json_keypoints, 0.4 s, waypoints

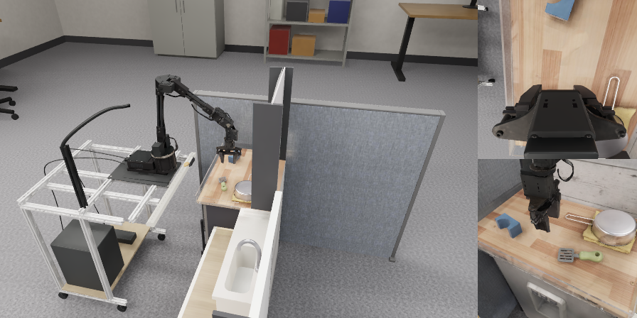R 267 30 74, -1 -2 -100, 99 14 -1, 38. Camera 586 -1053 821, -21 81 -55, 97 24 0
{"arm": {"points": [267.8, 32.1, 194.0, 238.3, 26.2, 74.3, 295.3, 34.0, 73.7]}}

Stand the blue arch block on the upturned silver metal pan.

{"arm": {"points": [266.0, 136.8, 185.9, 236.8, 140.9, 65.7, 296.2, 132.0, 66.0]}}
